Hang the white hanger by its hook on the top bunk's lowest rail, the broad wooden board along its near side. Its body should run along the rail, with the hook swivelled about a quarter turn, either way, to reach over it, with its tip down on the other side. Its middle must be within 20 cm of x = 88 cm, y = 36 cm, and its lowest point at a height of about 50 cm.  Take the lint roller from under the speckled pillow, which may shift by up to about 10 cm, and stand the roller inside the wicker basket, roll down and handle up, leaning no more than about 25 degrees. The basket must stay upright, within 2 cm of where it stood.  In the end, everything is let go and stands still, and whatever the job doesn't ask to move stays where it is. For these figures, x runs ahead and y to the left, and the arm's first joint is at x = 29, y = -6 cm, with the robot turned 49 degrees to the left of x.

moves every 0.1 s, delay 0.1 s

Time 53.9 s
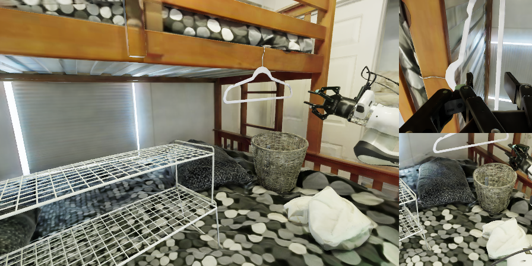C511 R612504461435472570482596521043e696543332

R500499489
R500499490
R500499490
R500499491
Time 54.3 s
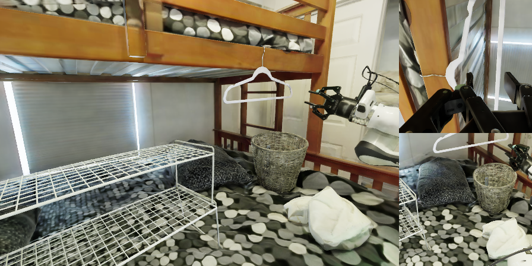C511 R612504459434472570482596521043e696542330

R501499493
R501499496
hold
hold
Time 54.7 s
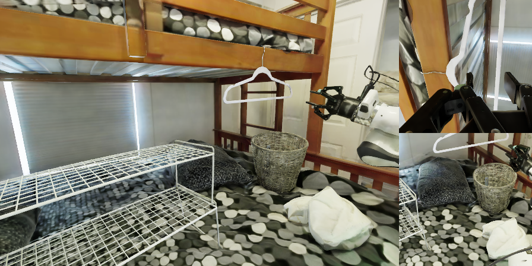C511 R612504458434473570483596521043e697541329

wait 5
R499499502
R499499502
R499499502
R500499502
R500499502
R501499502
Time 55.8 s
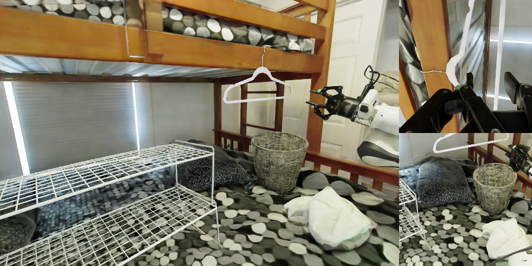C511 R612504457434473570483596521043e697541329

R501499502
R501499501
hold
hold
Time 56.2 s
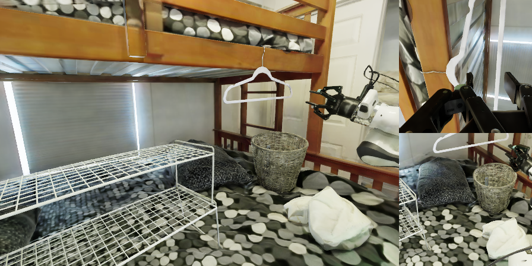C511 R612504458434473570483596521043e697541329

hold
hold
hold
hold
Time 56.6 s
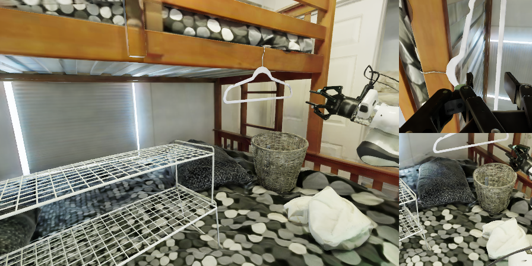C511 R612504458434473570483596521043e697541329

hold
hold
hold
hold
